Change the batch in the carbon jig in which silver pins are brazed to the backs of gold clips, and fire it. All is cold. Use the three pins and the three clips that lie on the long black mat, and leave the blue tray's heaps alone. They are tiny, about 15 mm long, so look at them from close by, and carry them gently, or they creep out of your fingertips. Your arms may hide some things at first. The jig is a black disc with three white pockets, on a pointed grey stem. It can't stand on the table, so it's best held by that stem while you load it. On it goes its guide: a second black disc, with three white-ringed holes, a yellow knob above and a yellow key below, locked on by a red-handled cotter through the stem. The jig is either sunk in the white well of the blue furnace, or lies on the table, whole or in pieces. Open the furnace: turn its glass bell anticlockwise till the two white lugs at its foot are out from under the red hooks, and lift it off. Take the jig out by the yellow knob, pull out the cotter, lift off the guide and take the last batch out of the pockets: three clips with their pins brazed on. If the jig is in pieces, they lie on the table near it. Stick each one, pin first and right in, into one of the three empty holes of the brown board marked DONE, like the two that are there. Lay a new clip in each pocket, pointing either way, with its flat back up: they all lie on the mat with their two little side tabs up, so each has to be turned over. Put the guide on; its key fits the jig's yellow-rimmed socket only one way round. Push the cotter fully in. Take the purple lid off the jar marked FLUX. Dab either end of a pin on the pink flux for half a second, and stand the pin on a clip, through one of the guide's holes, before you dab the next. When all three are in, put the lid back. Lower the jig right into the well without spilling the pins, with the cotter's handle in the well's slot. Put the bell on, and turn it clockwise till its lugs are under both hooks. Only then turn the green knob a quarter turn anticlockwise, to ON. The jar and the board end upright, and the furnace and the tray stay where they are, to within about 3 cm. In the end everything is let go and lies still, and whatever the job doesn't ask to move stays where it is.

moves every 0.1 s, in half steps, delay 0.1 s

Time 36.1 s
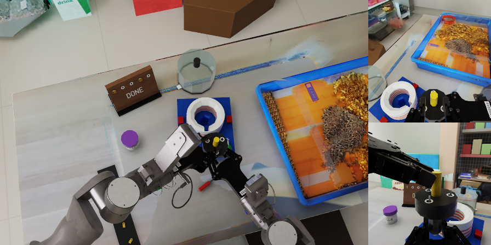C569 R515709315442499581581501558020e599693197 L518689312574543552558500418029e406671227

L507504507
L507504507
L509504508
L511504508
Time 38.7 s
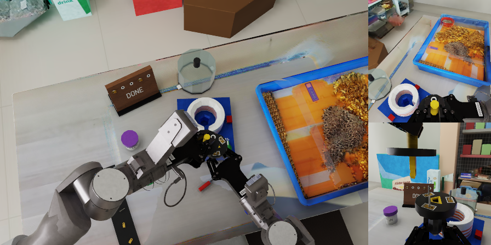C569 R515709315441498581581501559020e599693197 L513674310572549549557499418013e404665230

L455494515485498528490
L461530514488498524490e492448521
L468552507486498520490e488452510
L468556507487498518490
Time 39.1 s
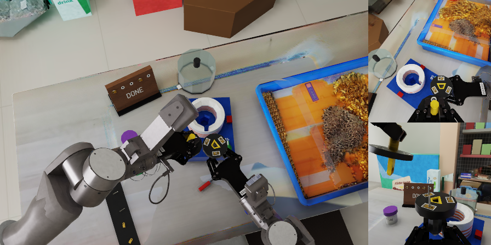C569 R515709315441499581581501559020e599693197 L505677311561567543558500419013e404656236

L470562507487500516490
L471568505487500516490
L483544503492498511490e495466505
L485544504492498509490e495462507
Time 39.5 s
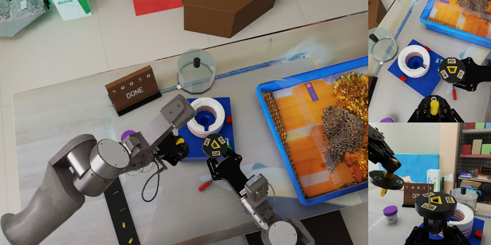C569 R515709315441499581581501559020e599693197 L499689312553576537559499419013e403652237

L475556506492500513490
L471572505489500516490
L485544504492500511490
L486544502492498509490e504472513
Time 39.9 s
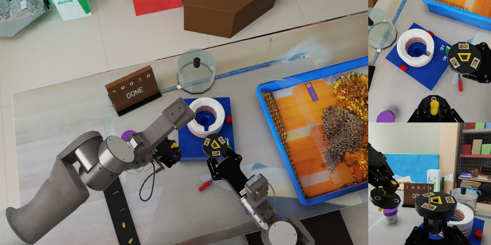C569 R515709315441499581581501559020e599693197 L495700312545583533559500419013e404648239

L481556505492498511490e506468515
L471572505489500516490
L483546503494500511490
L483544503494498509490
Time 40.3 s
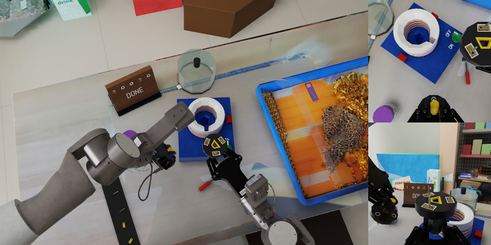C569 R515709315441499581581501559020e599693197 L491711313538588528559500420013e406644242

L481558503490500510490e516482523
L476574500487500514490e523478530
L481544503494500511490
L489538502492498511490
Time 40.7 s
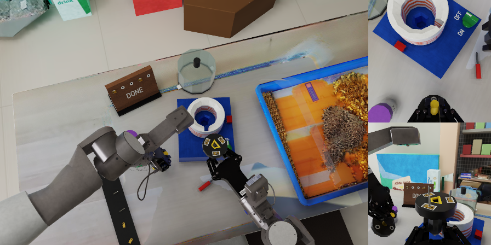C569 R515709315441499581581501559020e599693197 L487723313531592523560500420013e409643246

L491540505492498511490
L493542503492498511490e526484527
L494536501492500509490e524476524
L491524505497500508490
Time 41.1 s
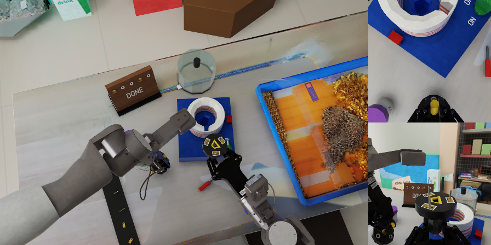C569 R515709315441499581581501559020e599693197 L486730313525595518560499420013e413642250

L493520505497500506490
L496516501e516482515
L498516500e514480513
L495514503
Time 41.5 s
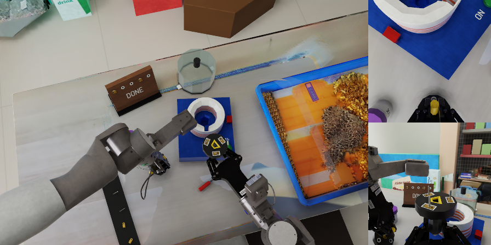C569 R515709315441499581581501559020e599693197 L485735313522596516560499420013e416640253

L500514502
L502514500
L500510500500498502519e509492508
L500504502500498502519e507488505
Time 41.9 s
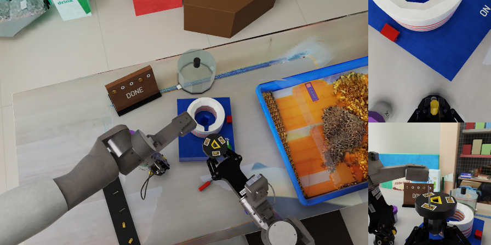C569 R515709315441499581581501559020e599693197 L485737313521596516560500420014e417639254

L498500502500500500515
hold
hold
hold
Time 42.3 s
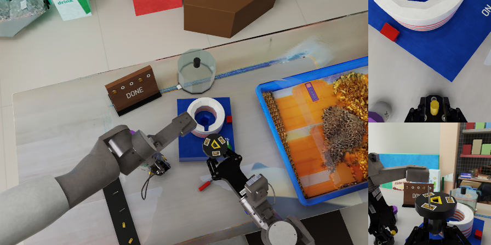C569 R515709315441499581581501559020e599693197 L485737313521596516561500420029e417638254

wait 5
L500488500
L500476500
L502468498
L502466498e502466500
L522442500508502487487e482466485
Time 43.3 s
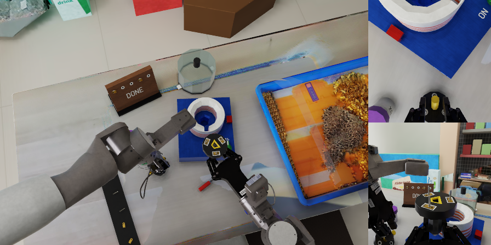C569 R515709315442499581581501559020e599693197 L485733313521596516561500421029e416635253

L540420501518504477487
L551408498523502469491
L553408497523502469500
L554408495521502469500
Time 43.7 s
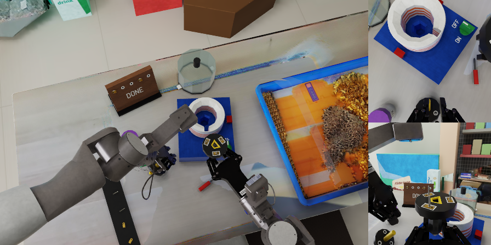C569 R515709315442499581581501559020e599693197 L492718314536589527560500420018e410631247

L554408495521502469500
L554408495522502467500e468522462
L556408493522502467500e473528467
L566414493521502469500
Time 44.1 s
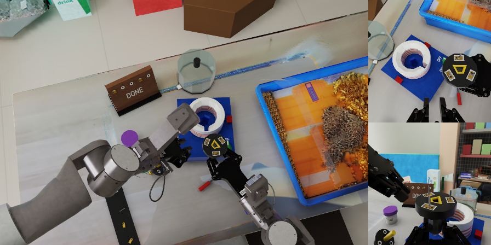C569 R515709315442499581581501559020e599693197 L503699314555573540559500419017e404632240

L576416493521502473500
L564458495514502480500
L545498499506504489500
L528518503503502494500
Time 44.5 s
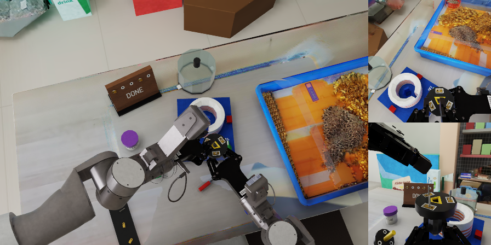C569 R515709315442499581581501559020e599693197 L515686314567557548558500419017e403636240

L522514504503500494500e509528510
L518512501e507526507
L516510501501500496500
L516506503
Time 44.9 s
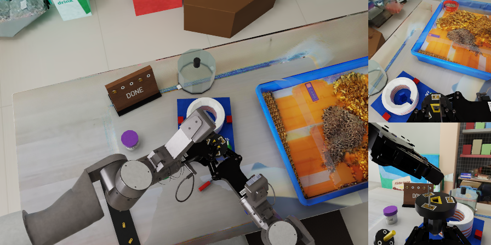C569 R515709315442499581581501559020e599693197 L519689314569554548558500418017e405640242

L514508502501500496500
L516508503503500494500
L510508502
L506506499
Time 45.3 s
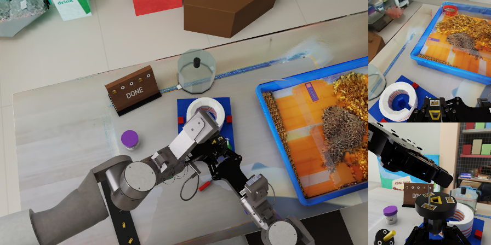C569 R515709315442499581581501559020e599693197 L522690315570551550558500418017e406643243

hold
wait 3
L504508503
L507512505
L507516505
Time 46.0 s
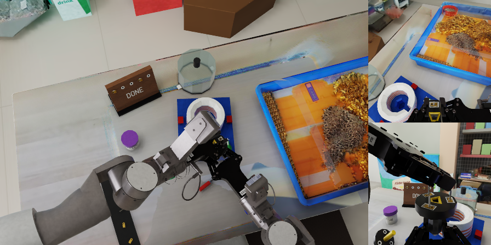C569 R515709315442499581581501559020e599693197 L523691316570551550558500418017e407643244

L508514503
L508514503
L508514503
L505512505
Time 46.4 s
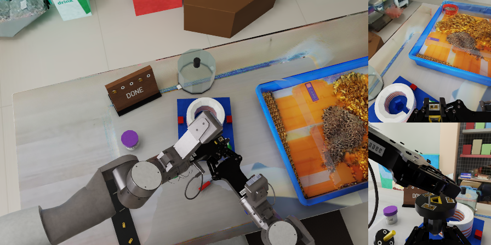C569 R515709315442499581581501559020e599693197 L524693317570551550558500418017e408645245

L502508502
L502504500
L500502498502498500494
L500502498502498500494
